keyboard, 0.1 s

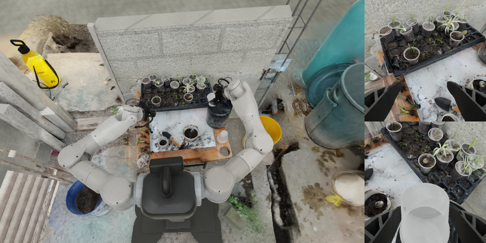R 187 1035 743, -44 83 35, 54 -7 84, 63. L -215 1008 647, 23 74 63, 94 -1 -34, 69. Camera 1328, -1 87 49, 100 1 0

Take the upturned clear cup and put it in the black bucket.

R> d6 f2 w1 k1 e1 x2
